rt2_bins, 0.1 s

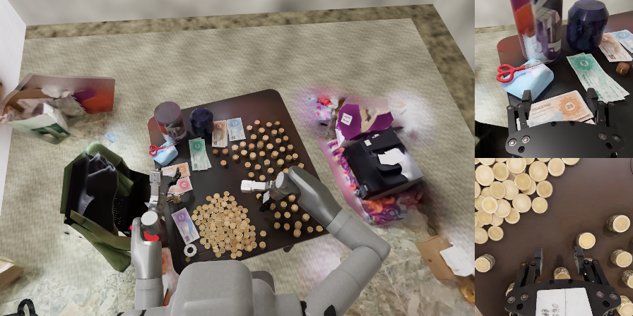R 426 -154 59, 6 33 -94, 98 -19 0, 41. L 573 229 110, 96 -13 -24, -14 -99 0, 70. Camera 18 -40 1238, 47 -2 -88, -5 -100 -1

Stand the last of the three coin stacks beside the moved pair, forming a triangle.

0 133 128 128 128 128 128 102 128 128 128 128 128 128 0
